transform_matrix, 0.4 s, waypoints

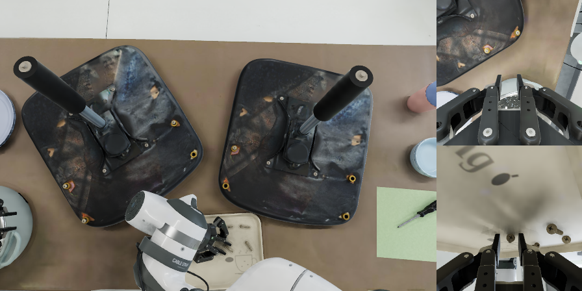R 281 -18 17, -39 -59 -70, 84 -55 0, 26. L 378 440 273, 0 -1 -100, -100 -7 0, 26. Camera 450 15 874, 15 -1 -99, 1 -100 1
right matrix: 0.385 0.837 -0.388 0.281 0.589 -0.547 -0.595 -0.018 -0.710 0.001 -0.704 0.017; gripper: 0.026
left matrix: 0.070 -0.998 0.004 0.378 -0.997 -0.070 -0.009 0.440 0.009 -0.003 -1.000 0.273; gripper: 0.026

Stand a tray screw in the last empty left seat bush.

right matrix: 0.385 0.837 -0.388 0.281 0.589 -0.547 -0.595 -0.018 -0.710 0.001 -0.704 0.016; gripper: 0.000
left matrix: 0.069 -0.998 0.004 0.377 -0.998 -0.069 -0.009 0.439 0.009 -0.003 -1.000 0.273
